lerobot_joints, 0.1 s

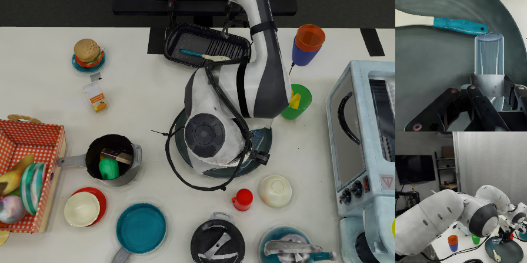R joints -4 66 10 -59 11 107 22, 687 103 29, -30 34 -89, 46 87 17, 33. Camera 1029 -25 826, -45 0 -89, 0 100 0
{"j1.pos": -4.3, "j2.pos": 65.5, "j3.pos": 10.1, "j4.pos": -58.7, "j5.pos": 11.4, "j6.pos": 107.1, "j7.pos": 22.3, "grip.pos": 38}

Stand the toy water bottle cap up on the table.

{"j1.pos": -4.5, "j2.pos": 64.0, "j3.pos": 10.1, "j4.pos": -60.3, "j5.pos": 11.8, "j6.pos": 106.3, "j7.pos": 22.8, "grip.pos": 0}
